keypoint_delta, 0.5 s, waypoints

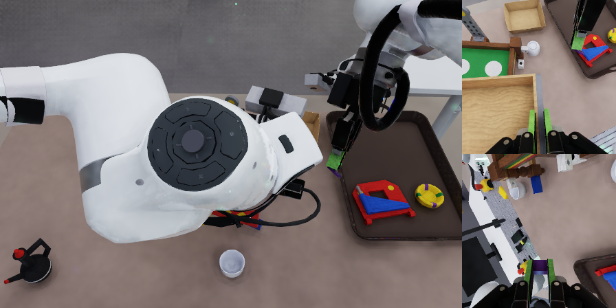R 210 563 434, -33 72 -61, 47 68 56, 22. L 57 480 323, 25 85 46, 93 -8 -36, 13. Camera 743, 0 78 63, 100 0 0

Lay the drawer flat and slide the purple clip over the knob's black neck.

R500500500510516513489486489 L607520452488488527512483519
